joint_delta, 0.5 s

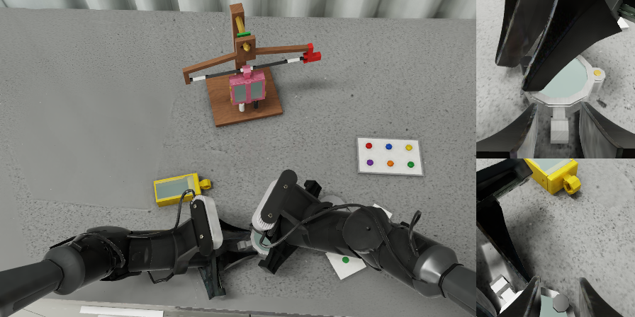R joints 39 87 -42 71 17 -85, 245 -4 38, 32 63 -70, 89 -46 0, 26. L joints -31 85 -25 70 -41 -37, 209 32 17, 25 -81 -53, -95 -30 1, 30. Camera -1 -5 715, 46 7 -88, 6 -100 -4

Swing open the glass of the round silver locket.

R496500500500504498474 L500499501499500500470
